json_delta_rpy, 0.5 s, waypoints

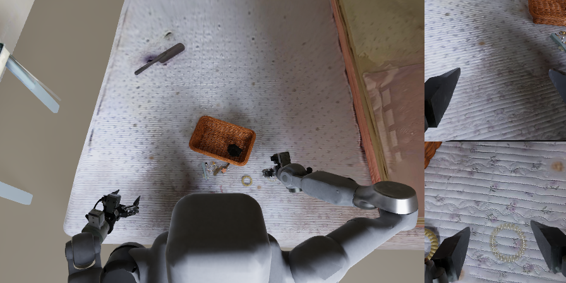R 474 -262 58, 42 10 -90, 24 -97 0, 67. L 290 340 252, 77 -21 -60, -25 -97 1, 88. Camera -34 6 1380, 44 1 -90, 2 -100 0

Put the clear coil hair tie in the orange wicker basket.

{"right": {"position": {"x": -17.2, "y": -12.7, "z": -20.7}, "rotation": {"roll": 0.1, "pitch": 0.7, "yaw": -0.4}, "grip": 0.77}}
